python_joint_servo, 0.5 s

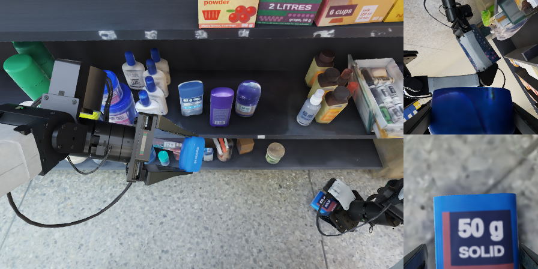R joints -46 154 64 0 -28 -92, 273 -396 -225, 33 34 -88, 72 -69 0, 71. L joints -10 78 48 -31 66 -87, 244 28 193, 3 -94 -35, 84 -17 52, 57. Camera 54 4 554, 53 0 -85, 0 -100 0
right.servo_j([-0.795, 2.696, 1.109, -0.003, -0.493, -1.613])
right.gripper.move(0.071)
left.servo_j([-0.179, 1.360, 0.839, -0.541, 1.154, -1.527])
left.gripper.move(0.057)

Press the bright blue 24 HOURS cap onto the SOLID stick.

right.servo_j([-0.782, 2.691, 1.123, 0.005, -0.487, -1.591])
right.gripper.move(0.029)
left.servo_j([-0.183, 1.377, 0.811, -0.427, 1.112, -1.568])
left.gripper.move(0.016)
